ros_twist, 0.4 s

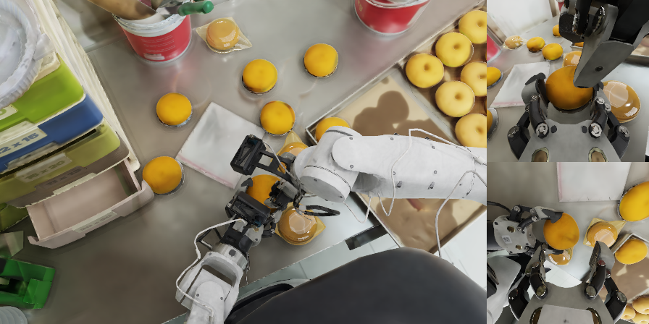R 362 -132 111, 22 23 -95, 61 -79 -5, 90. L 362 -106 69, 57 -79 -24, -82 -57 -10, 78. Camera 197 23 1001, 26 -12 -96, -42 -91 0

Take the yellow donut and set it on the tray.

right_twist: {linear: {x: 0.001, y: 0.001, z: 0.001}, angular: {x: 0.00, y: 0.00, z: 0.00}}
right_gripper: {position: 0.090}
left_twist: {linear: {x: -0.003, y: -0.020, z: 0.000}, angular: {x: 0.00, y: 0.00, z: 0.00}}
left_gripper: {position: 0.075}
